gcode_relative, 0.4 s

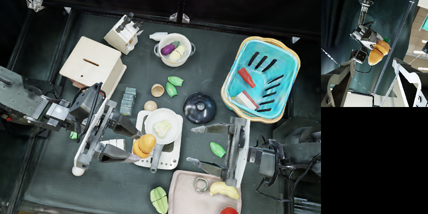R -67 -78 251, -3 99 13, -97 0 -26, 57. L -93 40 269, -18 -96 -20, 91 -8 -42, 39. Camera -116 -11 714, 26 4 -96, 15 -99 0

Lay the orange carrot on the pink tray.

T1 G91 G1 X0.0 Y0.0 Z0.0 A0.0 B0.0 C0.0 S57.8
T2 G91 G1 X19.7 Y-24.8 Z-25.0 A-14.2 B-29.3 C9.4 S31.5
